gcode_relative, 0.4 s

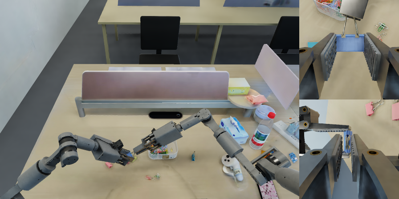R 477 44 145, -19 85 -49, 25 -44 -86, 10. L 458 85 131, 33 -56 -76, -86 -50 0, 31. Camera -91 15 918, 76 -2 -65, -2 -100 1

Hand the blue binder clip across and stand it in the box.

T1 G91 G1 X0.0 Y-0.3 Z-2.5 A-0.3 B-0.2 C0.0 S0.0
T2 G91 G1 X-0.4 Y0.4 Z-0.5 A0.1 B0.1 C0.1 S27.5
